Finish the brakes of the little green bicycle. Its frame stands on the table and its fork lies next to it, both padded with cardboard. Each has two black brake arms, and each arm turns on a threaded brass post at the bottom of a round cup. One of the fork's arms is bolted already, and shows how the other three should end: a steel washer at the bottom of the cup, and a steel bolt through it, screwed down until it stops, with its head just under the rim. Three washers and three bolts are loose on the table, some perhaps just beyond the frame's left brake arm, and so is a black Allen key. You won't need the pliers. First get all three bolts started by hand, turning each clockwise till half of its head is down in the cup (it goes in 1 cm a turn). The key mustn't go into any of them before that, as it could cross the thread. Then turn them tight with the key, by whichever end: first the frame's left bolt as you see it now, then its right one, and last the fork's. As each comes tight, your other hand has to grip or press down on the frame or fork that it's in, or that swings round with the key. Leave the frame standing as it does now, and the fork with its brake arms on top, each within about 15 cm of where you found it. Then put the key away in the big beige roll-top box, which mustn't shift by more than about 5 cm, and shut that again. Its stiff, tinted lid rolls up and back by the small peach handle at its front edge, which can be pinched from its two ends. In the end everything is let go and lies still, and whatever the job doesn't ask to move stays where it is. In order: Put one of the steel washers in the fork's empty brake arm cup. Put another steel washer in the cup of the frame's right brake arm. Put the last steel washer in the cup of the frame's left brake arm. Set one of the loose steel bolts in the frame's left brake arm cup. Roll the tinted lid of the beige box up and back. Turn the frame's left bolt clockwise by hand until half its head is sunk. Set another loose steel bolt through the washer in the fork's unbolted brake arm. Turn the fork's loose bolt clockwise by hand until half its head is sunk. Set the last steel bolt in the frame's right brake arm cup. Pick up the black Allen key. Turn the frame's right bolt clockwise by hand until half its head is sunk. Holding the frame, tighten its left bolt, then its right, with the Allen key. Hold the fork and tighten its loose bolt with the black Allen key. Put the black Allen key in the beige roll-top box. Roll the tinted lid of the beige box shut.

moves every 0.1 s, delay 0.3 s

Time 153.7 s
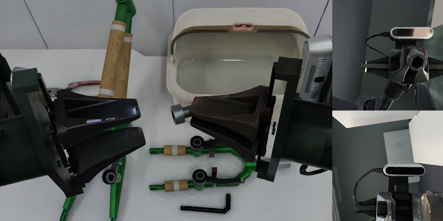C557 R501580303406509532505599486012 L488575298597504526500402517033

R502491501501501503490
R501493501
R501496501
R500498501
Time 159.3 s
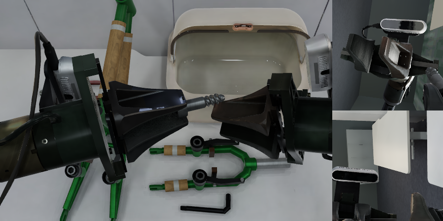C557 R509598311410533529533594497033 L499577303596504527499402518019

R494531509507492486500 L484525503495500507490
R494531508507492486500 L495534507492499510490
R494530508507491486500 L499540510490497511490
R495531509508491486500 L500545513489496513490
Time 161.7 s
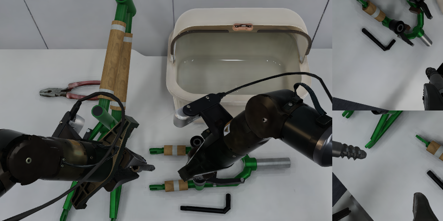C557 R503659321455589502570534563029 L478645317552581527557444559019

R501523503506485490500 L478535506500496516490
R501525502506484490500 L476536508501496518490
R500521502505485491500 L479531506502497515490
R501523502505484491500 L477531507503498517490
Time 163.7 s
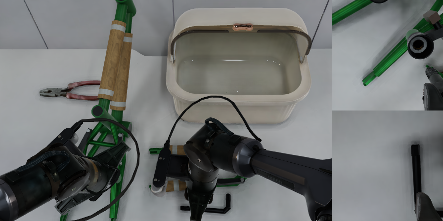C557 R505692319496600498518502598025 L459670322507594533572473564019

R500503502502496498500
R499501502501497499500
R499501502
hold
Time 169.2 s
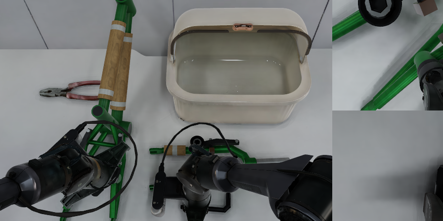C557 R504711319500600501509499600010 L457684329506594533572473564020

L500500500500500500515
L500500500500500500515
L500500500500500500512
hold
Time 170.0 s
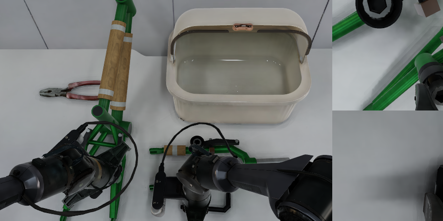C557 R504711319500600501509499600010 L457685330506594533572473564033

L499497499
L499494498
L499492497
L499490495
L499489495
L499489495
L500491495
L501494497
L501495498
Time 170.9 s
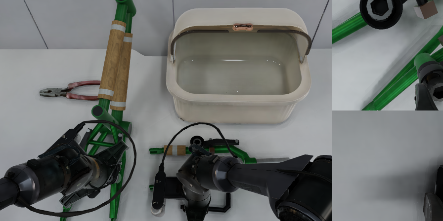C557 R504711319500600501509499600010 L456683329506594534572473564033

L502496498
L502496498
L502496498
L502497499
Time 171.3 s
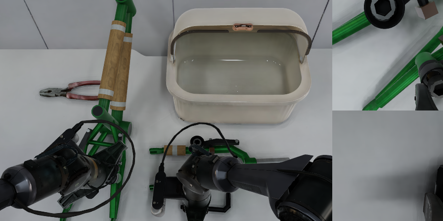C557 R504711319500600501509499600010 L455682329505594533572473564033

L502498500
L501498500
L501498501
hold
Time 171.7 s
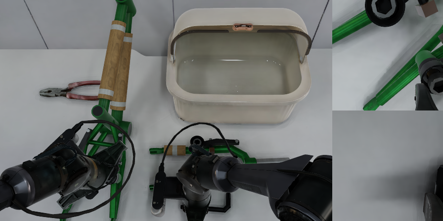C557 R504711319500600501509499600010 L456682328505594533572473564033

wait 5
R499485501500500500508 L502506502
R498470502 L503512504500500499500
R497459504 L504517505
R489448512505500506500 L503514505
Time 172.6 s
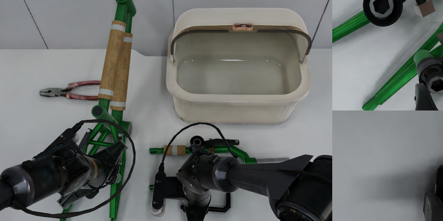C557 R504711318500600501509499600010 L456681328506594533572473564033

R483443518510500511500 L500509502
R483450517510500512500 L499506501
R483450518511501514500 L498506500
R484449517511501515500 L498505500
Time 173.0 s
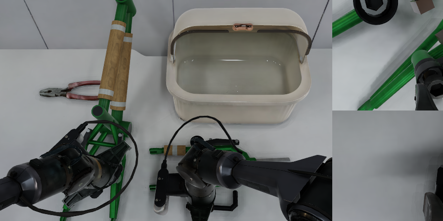C557 R507701318503600500510500600011 L458684330507594534572472564033

R485449517512501515500 L498505500
R486446519512502515500 L498505499499500500495
R487444520512502515500 L498504499499500500495
R488444520512503514500 L498503498499500501495
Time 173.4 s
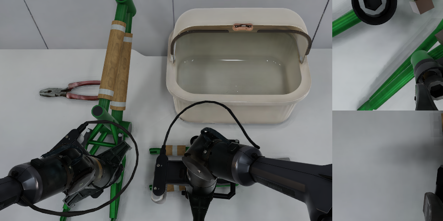C557 R505689321494599508510492599011 L458684330507594534572472564033

R491443520513503515500 L499502498499500501495
R494441520513504515500 L499501499499500500495
R496441520513504515500 L499500499500500500495
R501442521512505514500 L499500499500500500495
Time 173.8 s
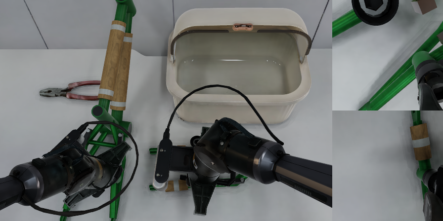C557 R504677325485597517514485598011 L457685330507594533572472564026

R505443521512506514500 L500500500500500500495
R507444522512506513500 L501499500500500500495
R513463525509508509500 L500499500500500500495
R517483528505509505500 L500499500500500500495
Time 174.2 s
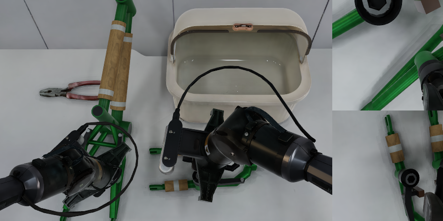C557 R506665329478594526519478596011 L457685329507594533572473564020

R513490524503508504500 L501499500500500500508
R505504518500505502500 L500499501501515505500
R499516513498503499500 L500500501502530511500
R497523510497501498500 L500500501503539514500
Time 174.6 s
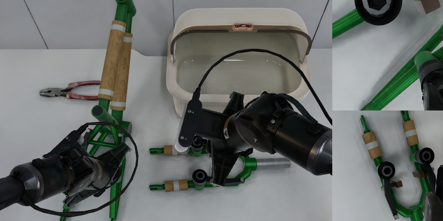C557 R513660335478592532529475593011 L457685329507594533572473564020

R496524508496501498500 L500500501503540515500
R495520507497501499500 L500500501503537514500
R494516507498501500500 L501500501503532512500
R493510507500500501500 L501500501502527510500
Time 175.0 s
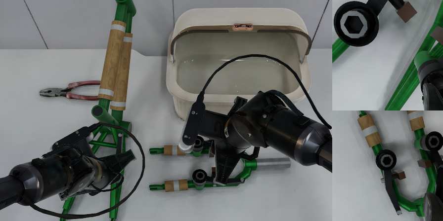C557 R516671336485596524530481594011 L457685329507594533593482532020

R492504508501500502500 L501500501502521508500
R492497509503500503500 L501500501502534512500
R491491510504501504500 L501500502504549518500
R491488511505501505500 L501500502505562523500
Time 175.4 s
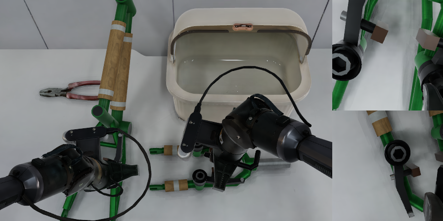C557 R517680335490598517529486595011 L457686329507594533600492504020

R490487511505501505500 L501501502505564524500
R490487511505501505500 L501501502505565524500
R490487511505501505500 L501500501504566524500
R492488510504501504500 L501500501505566525500
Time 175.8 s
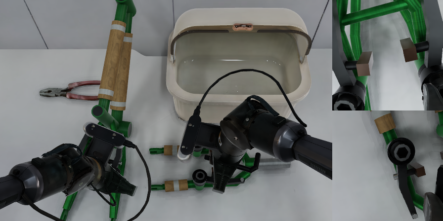C557 R517681335491598516529487595011 L457686329507594533587510453020

R494490507503500503500 L501500501505566525500
R497493503 L501500501505565525500
R498495501 L501500501505566525500
R499497500 L501500501505566525500
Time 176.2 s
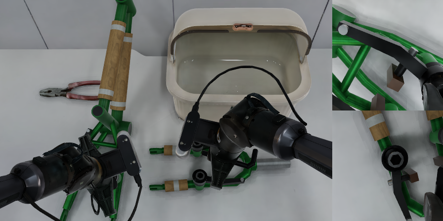C557 R516680337489598519530485594011 L457686330507594533527530409020

R500498500 L501500501505566525500
L501500501505567525500
L501500501505567525500
L501500501503546517500
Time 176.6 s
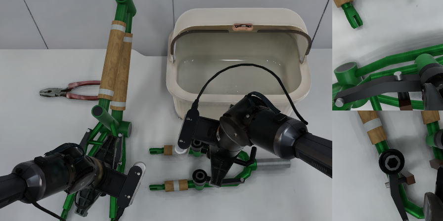C557 R515679337488597520530485594011 L457686330507594533452532418020

L501500501502524510500
L501499501501508504516
L501499501500503501516
L501499501500501501508
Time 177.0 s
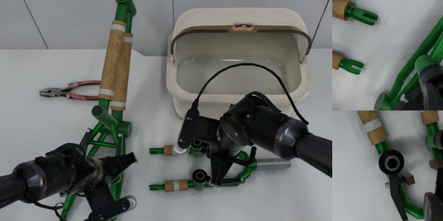C557 R515678337488597520530485594011 L457687330507594533408519466020

hold
hold
hold
hold
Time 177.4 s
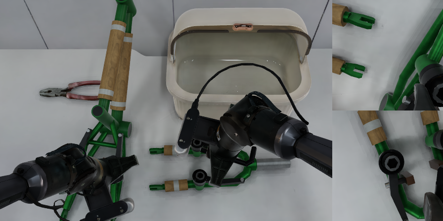C557 R515678337488597520530485594011 L457687330507594533406517471035

hold
L500497499
L500494498
L500492497
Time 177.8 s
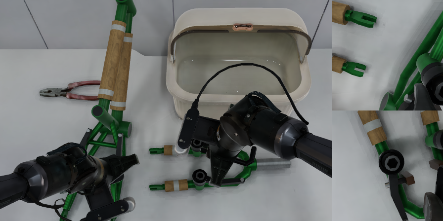C557 R515678337488597520530484594011 L457686330507594533406517470035

L500489497
L501487497
L501487497
L501490498500480491500
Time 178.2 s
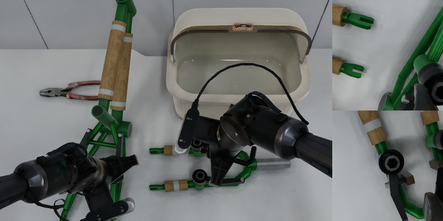C557 R515678337488597520530484594011 L457686330505594533406516470035

L501493499498459483500
L501495500497443477500
L501496500496437476500
L501496501496435475500
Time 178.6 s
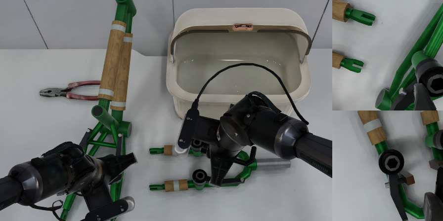C557 R515678337488597520530484594011 L456683329505594533410518461035

L500496501497435475500
L500496502497435475500
L500496502497434475500
L500496502498455482500
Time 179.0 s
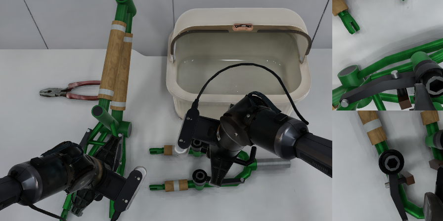C557 R515678337488597520530484594011 L457683328505595532461531414035

L500496502499476490500
L500496502501492495500
L500496502501497497500
L500496502501497498500
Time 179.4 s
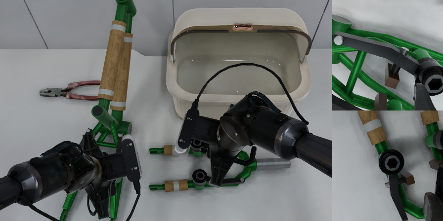C557 R515678337488597520530484594011 L457683328505595532527529408035

L500496502501498498500
L500496502
L500497501
hold
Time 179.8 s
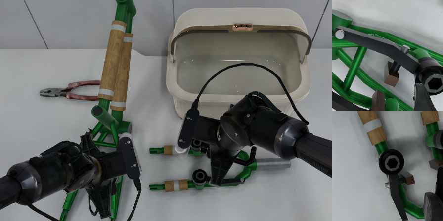C557 R515678337488597520530484594011 L457683328505595532529529409035

hold
hold
hold
L500507503501500500495
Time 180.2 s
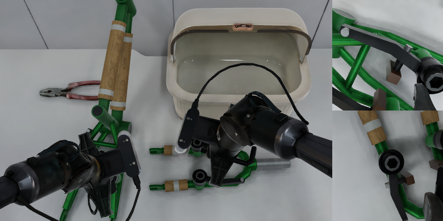C557 R515678337488597520530484594011 L457682328506595532530529409035

L501512506501500500495
L500515507
L499516504
L498512501
L498508499
L498506498
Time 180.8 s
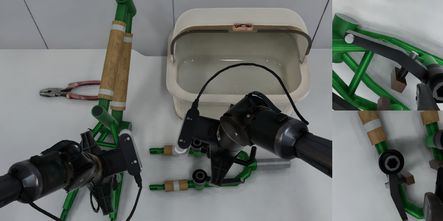C557 R515678337488597520530484594011 L458685331507594534531530410031

L498506497
L497506497499500501495
L498506497499500501495
L498506497498500501495
L498504498499500501495
